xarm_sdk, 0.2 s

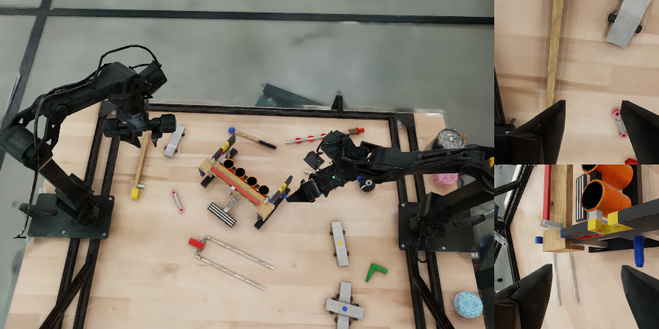R 41 -99 132, -26 77 -59, 53 -40 -75, 48. L 185 305 118, -19 -7 -98, 10 -99 5, 39. Camera -305 29 1070, 42 0 -91, 3 -100 2
right.set_servo_cartesian([41.3, -99.0, 132.3, -128.2, -17.8, 32.1])
right.set_gripper_position(507)
left.set_servo_cartesian([185.3, 304.8, 117.6, 177.2, 11.3, 5.4])
left.set_gripper_position(419)

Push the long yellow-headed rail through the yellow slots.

right.set_servo_cartesian([41.2, -99.2, 132.0, -128.2, -17.9, 32.0])
right.set_gripper_position(506)
left.set_servo_cartesian([182.1, 337.5, 83.4, 179.6, 14.4, -2.4])
left.set_gripper_position(401)
